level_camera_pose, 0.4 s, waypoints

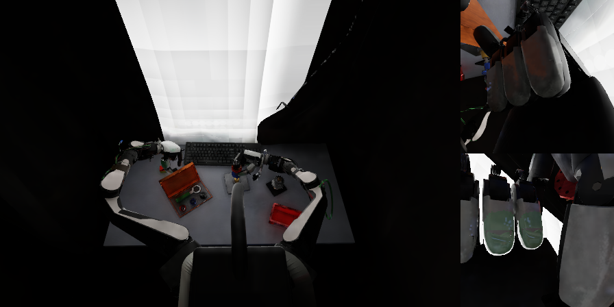R 34 1043 585, -74 -19 -65, 66 2 -75, 22, tips 38 93 75, 40 48 83, 18 74 8, 34 71 -5, 48 69 -18. L -283 1036 601, 44 72 -53, 58 23 78, 41, tips 29 -102 90, 32 -39 97, 16 -73 20, 28 -76 2, 48 -71 -4. Camera 1170, 0 83 55, 100 0 0
R509761396426481435566502425022t500500500i500500500m500500500r500500500l500500500 L429759400544572447558523578041t500500500i500500500m500500500r500500500l500500500

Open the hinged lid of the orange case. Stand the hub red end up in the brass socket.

R509761396426481435566502424007 L434756389554578469524521595039i500499500
